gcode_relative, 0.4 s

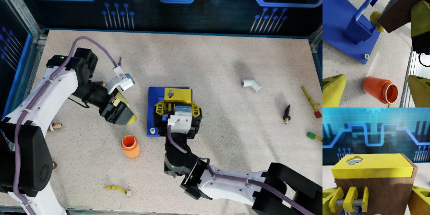R 343 -4 188, 100 -2 -1, -2 -100 -1, 76. L 338 138 145, -13 -75 -64, -72 -38 58, 84. Camera 34 34 826, 43 1 -90, 4 -100 1

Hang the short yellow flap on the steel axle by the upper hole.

T1 G91 G1 X11.4 Y0.9 Z-2.5 A0.0 B0.2 C0.1 S35.0
T2 G91 G1 X0.0 Y0.0 Z0.0 A0.0 B0.0 C0.0 S84.2
